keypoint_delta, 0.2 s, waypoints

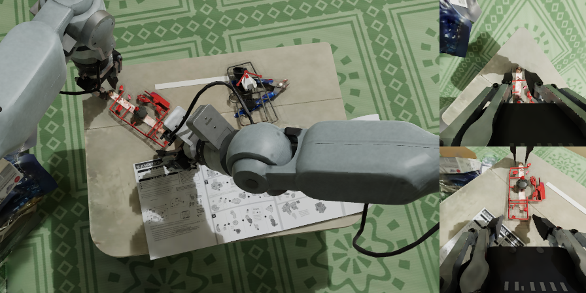R -97 983 341, -53 77 36, 59 2 81, 61. L -217 984 439, -1 100 1, 60 0 80, 24. Camera 996, 0 95 32, 100 0 0

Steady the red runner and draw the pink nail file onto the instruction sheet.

R500500500502501503497501496 L500504500498500496503500503
